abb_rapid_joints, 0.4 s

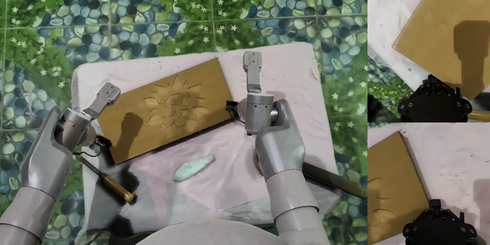R joints 20 -3 -9 -50 21 48 -17, 486 -147 18, 35 4 -94, -9 -99 -7, 0. L joints -19 24 37 -63 -7 57 -24, 408 232 13, 15 -9 -99, -53 -85 0, 0. Camera 127 17 1298, 24 -1 -97, -4 -100 0
T_ROB_R: MoveAbsJ [19.8,-3.1,-8.8,-50.2,21.5,48.2,-17.4], vmax, fine, tool0;
T_ROB_R: g_MoveTo 0.0;
T_ROB_L: MoveAbsJ [-19.1,23.9,37.1,-63.4,-7.2,57.0,-24.3], vmax, fine, tool0;
T_ROB_L: g_MoveTo 0.0;

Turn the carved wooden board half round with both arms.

T_ROB_R: MoveAbsJ [12.8,-2.5,-12.3,-59.5,28.1,51.2,-23.1], vmax, fine, tool0;
T_ROB_L: MoveAbsJ [-31.8,20.2,42.6,-45.0,-4.5,47.1,-32.1], vmax, fine, tool0;
